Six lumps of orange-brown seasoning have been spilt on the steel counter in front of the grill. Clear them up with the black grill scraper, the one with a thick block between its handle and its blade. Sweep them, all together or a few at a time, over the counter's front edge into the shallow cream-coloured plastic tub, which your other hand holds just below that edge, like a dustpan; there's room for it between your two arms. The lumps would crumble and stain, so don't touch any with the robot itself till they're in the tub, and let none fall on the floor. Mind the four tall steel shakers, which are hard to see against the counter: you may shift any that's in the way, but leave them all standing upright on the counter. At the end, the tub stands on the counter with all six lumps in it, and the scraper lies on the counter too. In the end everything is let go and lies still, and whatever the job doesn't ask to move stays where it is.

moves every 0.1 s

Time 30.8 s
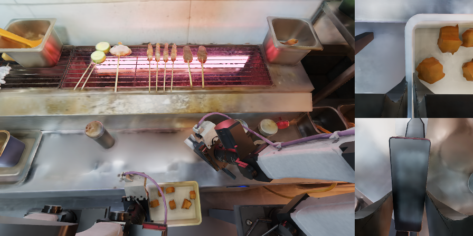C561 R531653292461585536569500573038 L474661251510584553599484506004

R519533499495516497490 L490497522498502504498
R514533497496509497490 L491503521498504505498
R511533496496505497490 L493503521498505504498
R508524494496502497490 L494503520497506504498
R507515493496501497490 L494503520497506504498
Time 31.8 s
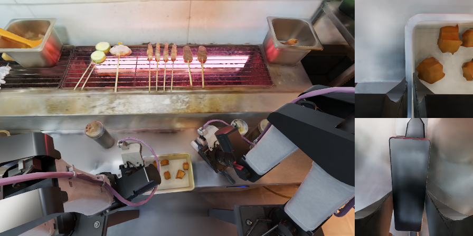C561 R535664292467587537576501565038 L468660275506584553599486510004

L500505524496507502498
R501502499 L504507525496507501498
L506508522496507500498
L506509516496507500498
L507508510495507500498
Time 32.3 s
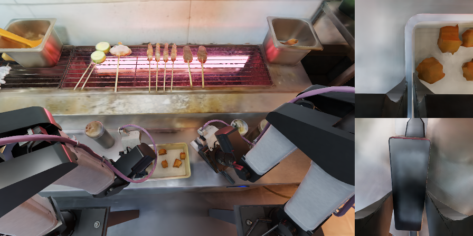C561 R535664291467587537576501565038 L466661285505585553599489509004

L509510504496506499498
L510513501496505498498
L509515499496504498498
L508515499496503499498
L509513500496503498498
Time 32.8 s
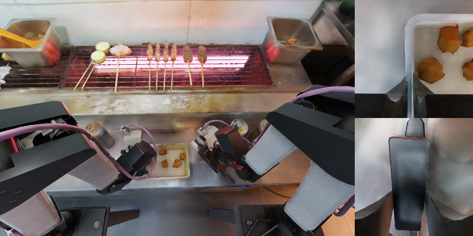C561 R535664291467587537576501565038 L466665286506585552599490506004

L509513500497502498498
L509512500497502498498
L508510499496502498498
L507508498496502499498
L506507497496502499498
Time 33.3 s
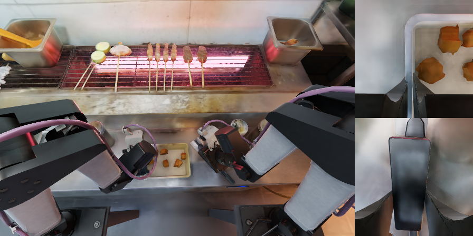C561 R535664291467587537576501565038 L467666287507585552599488506004

L506507497497502499498
L506507497497502499498
L506507497496502499498
L504506497497502499498
L502504497
L500503497
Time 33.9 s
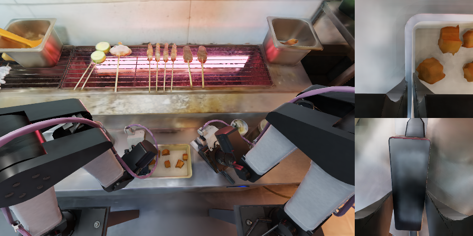C561 R535664291467587537576501565038 L468667287509586550599487505004

L500502498
L500502498
L499501498
L499501498
L499501498
L499501498
L499501498
L498501498
L498501498
L498501498
L498501498
L498501498
L499501499
L499501498
L498501498
L498501498
R500500500500500500533 L499501498499500501534
R500500500500500500533 L498501498499500501534
R500500500500500500529 L499500500500499500524
R497497504 L501497503
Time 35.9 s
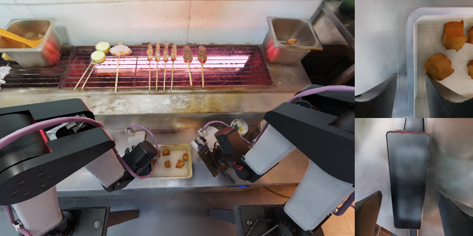C561 R536665291469588535576501564070 L468669286509587548599488503037

R497497503 L501497503
R497497503 L501497503
R497497503 L501497503
R497486503 L499487503
R497475503 L498476502
R495458506503500502500 L498459504
R494447508504500503500 L499449508503499497500
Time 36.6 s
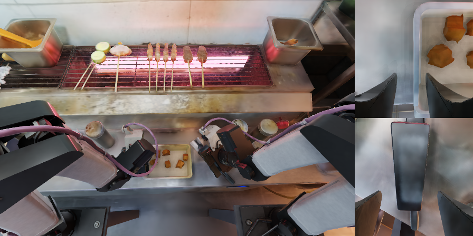C561 R537658288471590532576501564070 L466661284507588547599490504037

R492445511505500503500 L499443508504499497500
R490445515506500504500 L499443508504500497500
R491464513505500504500 L504460509504501497500
R492480510504500503500 L510476513504501496500
R495492506 L509489510503501497500
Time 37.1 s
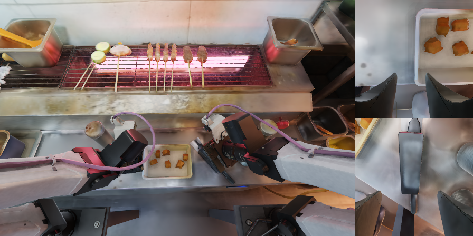C561 R536643291469588536576501564070 L464646285507587548599489505037

R497495504 L506493507
R496494505 L506493507
R496494505 L506493507
R496495504 L506494506
R497496503 L506495505
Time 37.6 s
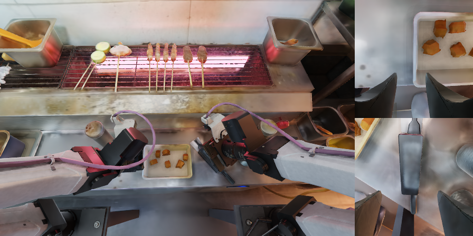C561 R535642291469588536576501564070 L464645286508587549599488505037

R498498501 L503497503
L502498502
hold
hold
hold
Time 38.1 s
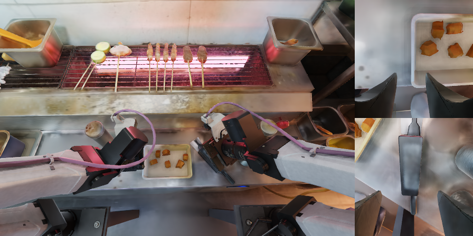C561 R535642292468588536577501564070 L465644286509586550599487505037

hold
hold
hold
hold
hold
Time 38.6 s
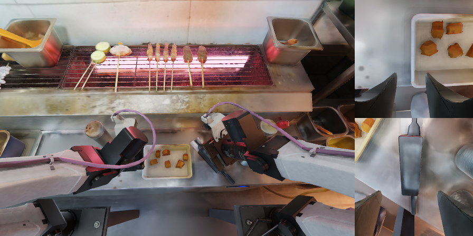C561 R535642292468588536577501564070 L465644286509586550599487505037

hold
hold
hold
hold
hold
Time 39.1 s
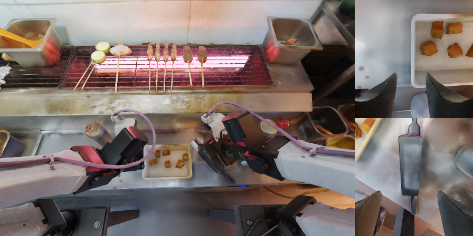C561 R535642292468588536577501564070 L465644286509586550599487505037

done
